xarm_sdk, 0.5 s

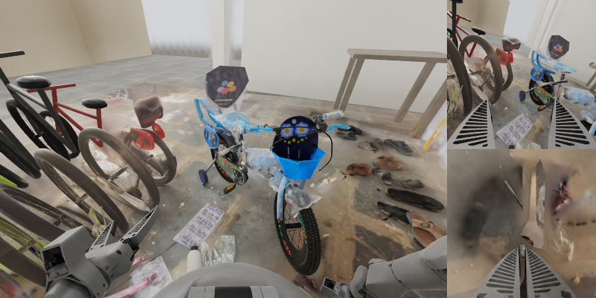R 267 -426 15, 0 1 -100, 78 -63 -1, 10. L 345 263 569, 95 1 -33, 12 -94 32, 119. Base. Camera 40 25 998, 83 0 -56, -1 -100 0
right.set_servo_cartesian([266.6, -426.2, 14.9, -179.7, -0.1, 51.2])
right.set_gripper_position(71)
left.set_servo_cartesian([345.0, 263.4, 568.8, 135.9, -63.1, 48.1])
left.set_gripper_position(843)
base.move(0.0, 0.0, 0.0)

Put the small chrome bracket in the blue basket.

right.set_servo_cartesian([266.8, -425.1, 14.7, -179.8, -0.1, 51.2])
right.set_gripper_position(46)
left.set_servo_cartesian([345.0, 263.4, 568.6, 135.9, -63.1, 48.1])
